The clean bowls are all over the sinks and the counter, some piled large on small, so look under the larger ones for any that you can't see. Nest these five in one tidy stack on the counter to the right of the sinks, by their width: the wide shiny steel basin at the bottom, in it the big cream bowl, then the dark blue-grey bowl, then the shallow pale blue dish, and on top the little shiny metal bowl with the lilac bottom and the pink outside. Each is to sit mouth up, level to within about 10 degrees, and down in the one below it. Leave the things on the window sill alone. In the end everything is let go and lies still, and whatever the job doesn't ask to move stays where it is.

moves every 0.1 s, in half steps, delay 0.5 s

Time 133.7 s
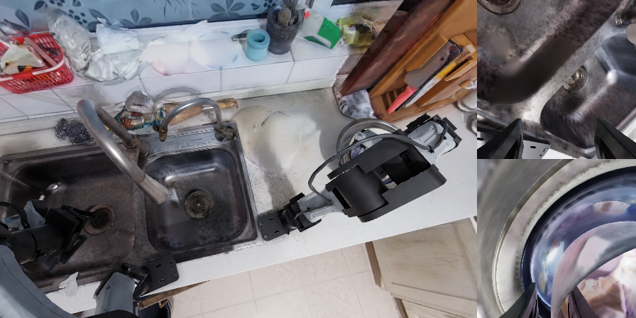C568 R609664310502600506579495562027 L419652263519593531543464583059

R479410492501500509509
R480410494501500509509
R481422495501500509517
R482434497501500509512
R483452499500500507518
R489464502501500506512
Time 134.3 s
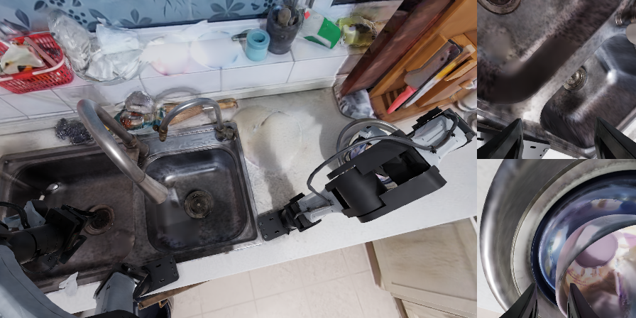C568 R608656310500600505578496562029 L419652263519593531543464583059

R488482500500500507507
R487494501499500510500
R486502499499500510500
R487502501499500510500
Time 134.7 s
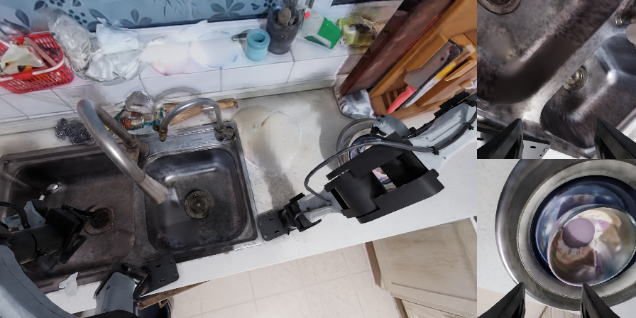C568 R610644310503600507578493562047 L419652263519593531543464583059

R489502502501500509500
R489502502501500509500
R489502502500500507500
R489502502500500507500
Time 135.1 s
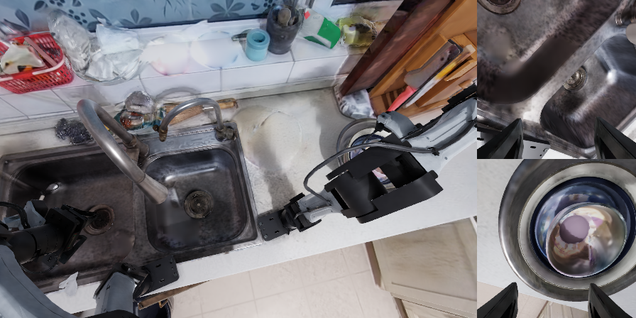C568 R610639310504600508578492562059 L419652263519593531543464583059

R489502502500500507500
R489502502500500507500
R489502502500500507500
R489502502500500507500
R492502502500500507500
R494502501500500507500
R497502502
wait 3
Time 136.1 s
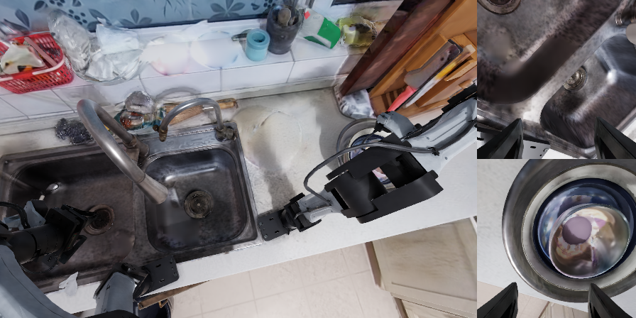C568 R609639310503600508578493562059 L419652263519593531543464583059

hold
hold
hold
hold
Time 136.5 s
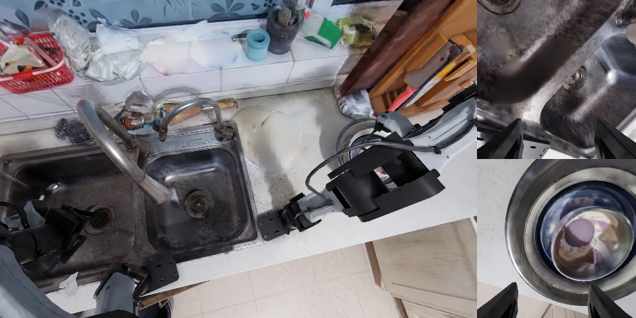C568 R609640310501600507578495562059 L419652263519593531543464583059

hold
hold
hold
hold
hold
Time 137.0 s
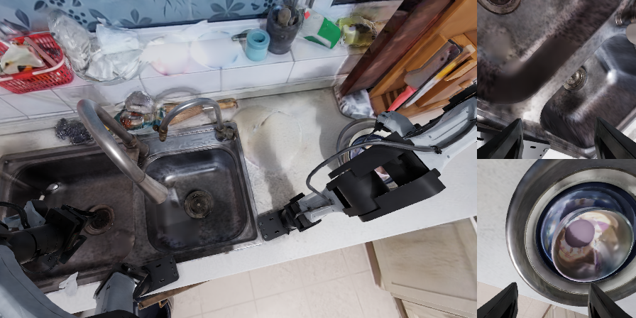C568 R608639310500600508578495562059 L419652263519593531543464583059

hold
hold
hold
hold
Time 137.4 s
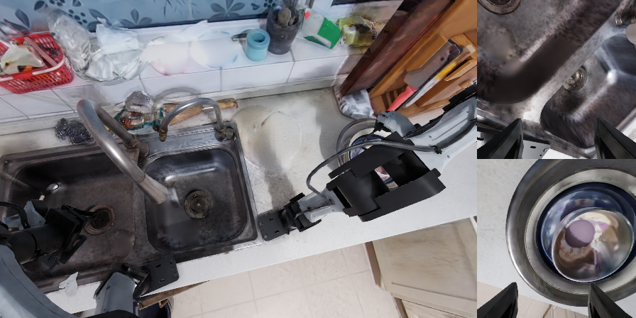C568 R608639310500600508578495562059 L419652263519593531543464583059

done
